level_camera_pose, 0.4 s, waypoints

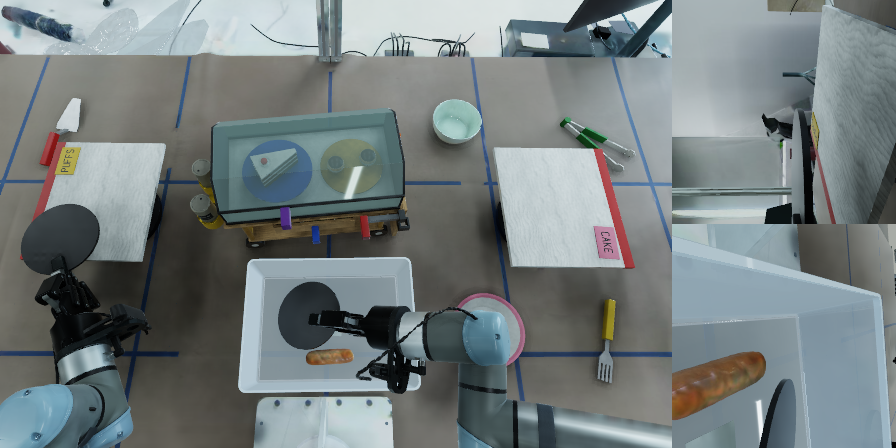R -23 734 72, -80 59 13, -58 -81 9, 64. L -501 653 164, -49 3 87, 2 100 -3, 6. Camera 811, 0 94 35, 100 0 0
R494684268420559513442419509064 L375663291451503587502600497006

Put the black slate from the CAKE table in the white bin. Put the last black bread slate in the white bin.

R496681268420559513442419509070 L375663291451503587502600497000
